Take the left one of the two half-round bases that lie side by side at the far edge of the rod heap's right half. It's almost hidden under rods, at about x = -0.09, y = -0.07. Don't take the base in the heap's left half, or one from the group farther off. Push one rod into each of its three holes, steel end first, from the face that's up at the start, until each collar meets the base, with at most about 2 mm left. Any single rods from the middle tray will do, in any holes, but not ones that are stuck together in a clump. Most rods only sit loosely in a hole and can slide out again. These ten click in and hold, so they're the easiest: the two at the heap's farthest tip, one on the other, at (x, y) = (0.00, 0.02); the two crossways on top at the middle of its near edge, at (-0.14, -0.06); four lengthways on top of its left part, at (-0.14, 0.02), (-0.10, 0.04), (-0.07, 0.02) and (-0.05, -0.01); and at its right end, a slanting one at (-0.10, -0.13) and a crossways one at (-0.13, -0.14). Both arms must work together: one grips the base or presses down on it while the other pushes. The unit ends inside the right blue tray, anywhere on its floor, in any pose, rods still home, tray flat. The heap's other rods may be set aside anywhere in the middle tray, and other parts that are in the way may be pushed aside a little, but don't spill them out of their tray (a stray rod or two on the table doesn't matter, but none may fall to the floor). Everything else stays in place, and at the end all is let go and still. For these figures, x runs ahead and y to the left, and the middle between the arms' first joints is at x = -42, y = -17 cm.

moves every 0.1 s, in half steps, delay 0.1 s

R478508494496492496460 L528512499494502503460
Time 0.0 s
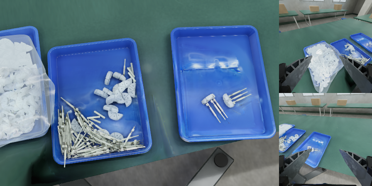C569 R595665318464558573590503542082e619584206 L399666309529558576594497466083e401621186

R457516488493486491460 L557522498487502507460
R445520487491484491460 L575526495485506507460
R459514490493488493464 L555518497492506503460
R459514490493486493476 L552516499491504505472
R453518487491484489491 L560522498487502507488
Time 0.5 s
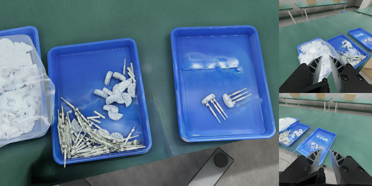C569 R585669315461565565586500552017e619584208 L410672308527567569594498465015e400622187

R445518487491482489500 L577522497485506507500
R457512492495486493500 L556516500490506503500
R459514492495486493500 L556514500492506503500
R453518487491484491500 L560522498487502507500
R443518486491482491500 L575522497487506505500e480502542
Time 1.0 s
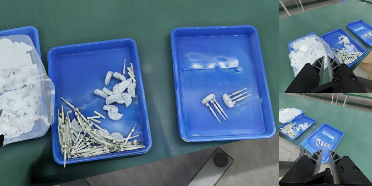C569 R575674311459573554578497563013e620585213 L425678307524576560593500463007e398624192

R459512492495488493500 L556514502492506503500e476490538
R459514490493488493500 L553518497489506507500
R453518487491484491500 L562522498487504507500
R441518486493480491500 L574522499487506505500e492520562
R457512490495486493500 L556514502492504503500e481498554
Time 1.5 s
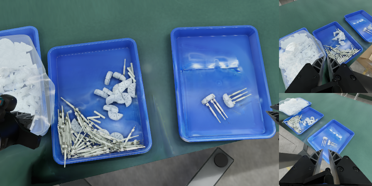C569 R563678308459580543569496572013e622587221 L440684306521584550592500461007e396627202

R457514490493486493500 L550516499491506507500
R453518489493484489500 L562520498487504507500
R441518486493482489500 L571522497485506507500e489498593
R455512490493486493500 L548514503491506505500
R455512490493486493500 L546514505493504505500
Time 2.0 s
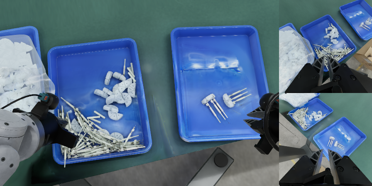C569 R552682305461586532559496581013e622591231 L455689305519590540591500458007e393628220

R451516489493484491500 L560522500487504507500
R441516488491480491500 L572524499487506507500e528522587
R455512492494486495500 L552514505493504505500
R456510494494486495500 L552514503491504505500
R453518487491484491500 L562522500487504505500e546528565
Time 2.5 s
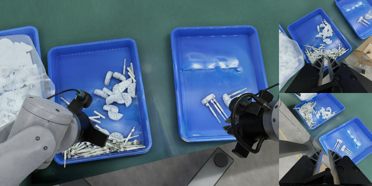C569 R542686302464591521548498588013e619595243 L468694304514594531590501456007e399633236

R443518486491482491500 L574524499485504505500e551524573
R455512492495486493500 L552516501491504505500
R478504498498492498500 L550520503491504505500
R494500501 L550528501487502505500e542504558
L552524501489504505500e538494560
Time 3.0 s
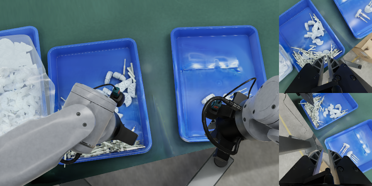C569 R533689299467594513538501592013e616598254 L483701303510598519589500454007e410639250

L536518504493504505500
L522520504
L510524505e504486522
Re497490508 L504524502e497478526
Re497488508 L497518506
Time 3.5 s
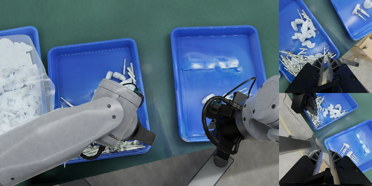C569 R533690299467594513538501592013e616598254 L490706303509598515588499452007e415638259

R502498504 L498514504
L502512502
L502512500e495474526
L502512498e495468532
L493508507
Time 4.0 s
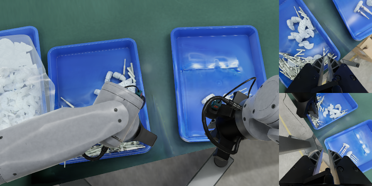C569 R533689299467594513538500592013e615597255 L491710304509599514588499452007e415635262

L497508506
L500506502
Le499490510
Le499490510
L496500502
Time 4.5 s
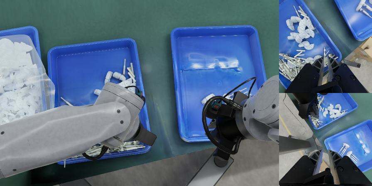C569 R533689300467594513538501592013e615597255 L491711304509599515588499452007e415632265

hold
hold
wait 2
L498514502
L498526502
L496530500
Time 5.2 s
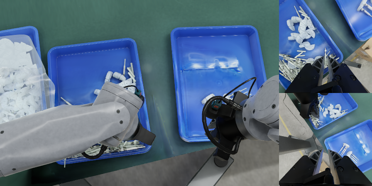C569 R533689300467594513538501592013e615597255 L490713305509598515588500452007e415632265

L498526498e503492510
L498516498e500486516
L498510504
L502510504
L502512502
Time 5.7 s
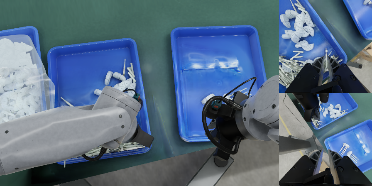C569 R533689300467594513538501592013e615597255 L490718305508599515588500452007e416631267

L502512500
L502512498e505490513
L502512500e507488515
L500506504
L502504502
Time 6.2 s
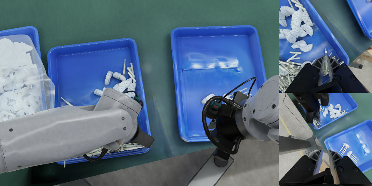C569 R533689300467594513538501592013e615597255 L490720305509599515588499452007e417630268

hold
hold
hold
L500500500500500500492
L500500500500500500492
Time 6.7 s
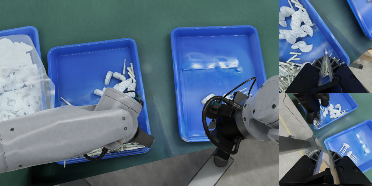C569 R533689300467594513538501592013e615597255 L490721305509599515588500452005e417630268

hold
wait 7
L500492502
L501486506
L499484514
L494486522
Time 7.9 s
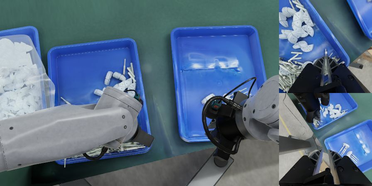C569 R533689300467594513538501592013e615597255 L490719306508599515588500452003e417629269

L490488523
L488490521e495478514
L492492515e496478516
L490486517
L492478519
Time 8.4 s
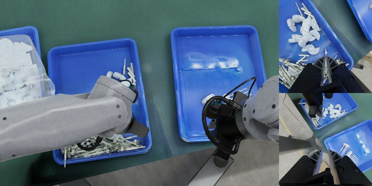C569 R533689300467594513538501592013e615597255 L487717310508599515588500452003e415626271

L496482516
L501490508
L504496500
L504496500
L506496499
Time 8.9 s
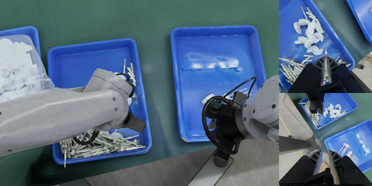C569 R533689300467594513538501592013e615597255 L485715313508599515588500452003e414624271

L506498499
L504498500
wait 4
L486474499
L470448499
L469454507
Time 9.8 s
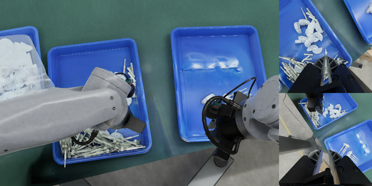C569 R533689300467594513538501592013e615597256 L484711312509599514588499452003e413622271

R470508501 L467466505
R442518500 L462468498e469462493
R426522495 L456466502e467456493
R446516495 L468476501
R446516495e463510551 L458486498
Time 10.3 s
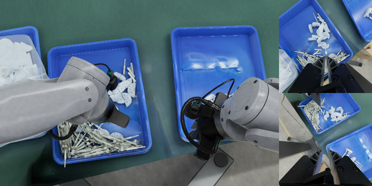C569 R523692300468594514539500592013e610601264 L476702312509598515588499452003e404614268

R438520498e454512560 L444488495
R426520501 L430488497
R442514498 L448490497
R442516494 L448490499e474466479
R436520498e443516549 L442488498e470460475
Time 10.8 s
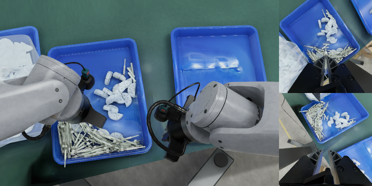C569 R509697300468594514539500592013e600605275 L464699311509599514588499452003e397609262

R424522497e432514554 L428488499
R444516498 L446492497
R444516498 L446492495
R436520498 L438490494
R428520495e430516533 L432488495
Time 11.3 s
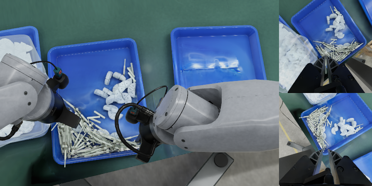C569 R494702301468594514539500592013e587609284 L450696310509598515588499452003e390602254

R442516494e441504528 L448492497e484472474
R466516501 L456492498e488474481
R480518502 L458492498
R486518499 L460494498
R488516497 L468498497
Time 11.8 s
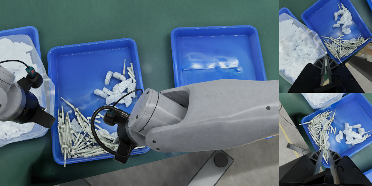C569 R484706301468594513539500592013e576612289 L438694310509598515588499452003e386597247

R490512499 L474498497
R492510499e483494508 L478498498
R494508499e485492509 L482498498
R496506502 L484500498e498484500
R496506500 L484500498e498482502
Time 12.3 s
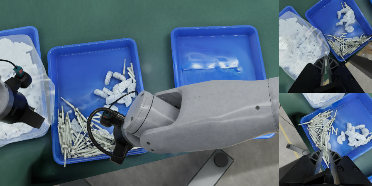C569 R482709301467594513539500592013e573612290 L433693309509598515588499452003e385596244

R496506498 L484498500
R496506498 L486498501
R496506500 L488500499
R496504498 L492500499
L494502497
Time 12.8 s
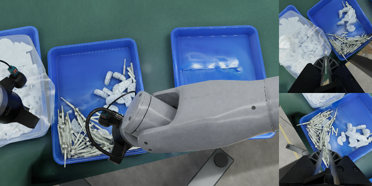C569 R481710301468594513539500592013e572613290 L431693309509598515588499452003e385594244

L496502498
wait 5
R494514503
R487526505
R490522501
R490518499
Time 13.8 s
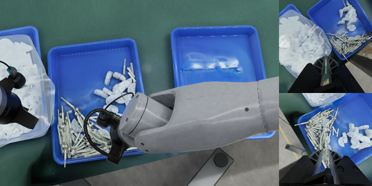C569 R480713302467594513538500592013e570615290 L431693309508599515588500452003e385594244

R492518503
R494518501
R496514502
R496510500
R496510502
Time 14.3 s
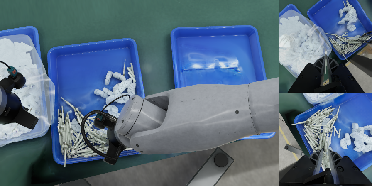C569 R478717302467594513538500592013e567617290 L431693309508599515588500452003e385594244

R496510502
R496510502
R498510500
R498508500
R500504500
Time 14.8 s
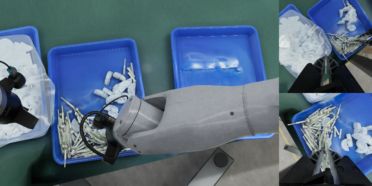C569 R477719302467594513538500592013e565618290 L431693309508599515588500452003e385594244

hold
hold
hold
R500500500500500500495
R500500500500500500495
R500500500500500500495
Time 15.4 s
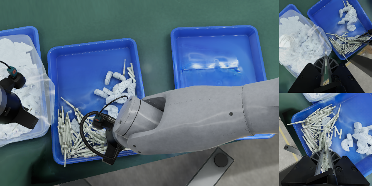C569 R477719302467594513538500592008e565618290 L431693309508599515588500452003e385594244

R500500500500500500495
R500500500500500500495
hold
hold
hold
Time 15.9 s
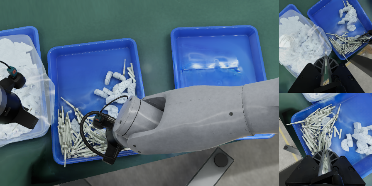C569 R477719303467594513538500592003e565618290 L431693309508599515588500452003e385594244

hold
R500500498500500500509
hold
hold
hold
hold
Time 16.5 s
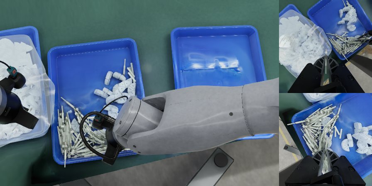C569 R477719302467594513538500592004e565618290 L431693309508599515588500452003e385594244

R500488500
R500476500
R500468504
R499468506
R501480506
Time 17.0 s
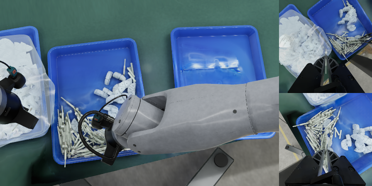C569 R477715301468594513538501592004e566616290 L431693309508599515588500452003e385594244

R501492506
R502498504
R502498504
R502498504
R500498504
R500498504
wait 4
R485500527
R473500554
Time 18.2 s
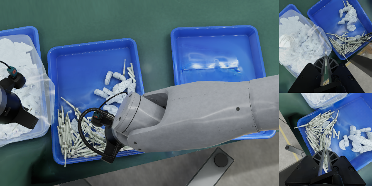C569 R477714303468594513538501592004e566615291 L431693309508599515588500452003e385594244

R473496550
R471498547
R467500553
R473498548
R473498546
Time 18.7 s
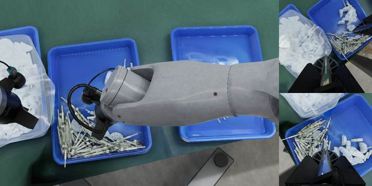C569 R470714316467594513539501592004e558614293 L431693309508599515588500452003e385594244

R471500547
R473500546
R481512530
R486522521
R489524511e468504497
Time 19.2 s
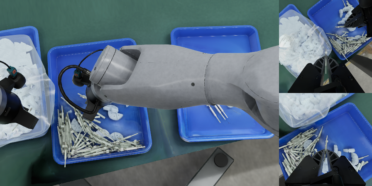C569 R465715326467594513539500592004e549614293 L431693309508599515588500452003e385594244

R492522503e476504498
R496518500
R498516498
R499516494
R498514496
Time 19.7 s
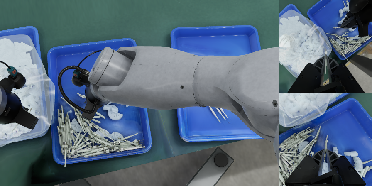C569 R464719328467594513539500592004e545615293 L431693309508599515588500452003e385594244

R498512496
R498512496
R498514496
R498510496
R498504496
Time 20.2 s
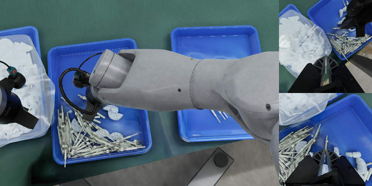C569 R464722328467594513539500592004e543617292 L431693309508599515588500452003e385594244

R498502496
R498502496
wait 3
R498502498500500500514
R500500500500500500515
R500500500500500500509
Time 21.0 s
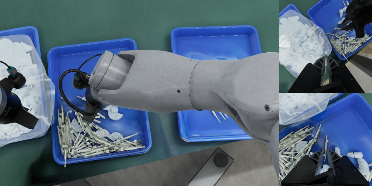C569 R464722327467594513538500592013e543617292 L431693309508599515588500452003e385594244

hold
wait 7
R502472498
R504446496
R514446477500506500500
R528460457500512500500
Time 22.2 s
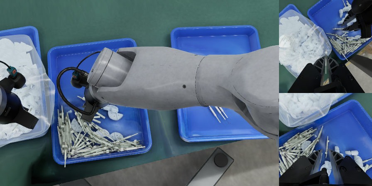C569 R464716326468594514539500592018e547614293 L431693309508599515588500452003e385594244

R532470437498512502500
R524480460498508502500
R522486460498506500500
R524484458500508500500
R521486452498506502500
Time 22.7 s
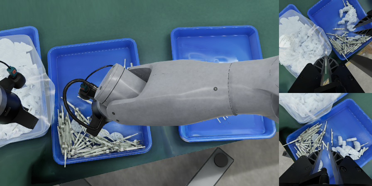C569 R471709315469594517547499588018e559613293 L431693309508599515588500452003e385594244

R519488466498508500500e524494498
R515490473498506500500e516492500
R512490479
R509496489
R503506494500502500500
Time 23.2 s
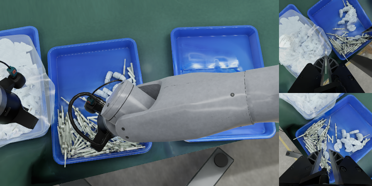C569 R474707307470594517551500586018e564613292 L431693309508599515588500452003e385594244

R500512496
R501514494
R499512494
R499510494500502500500
R499512494
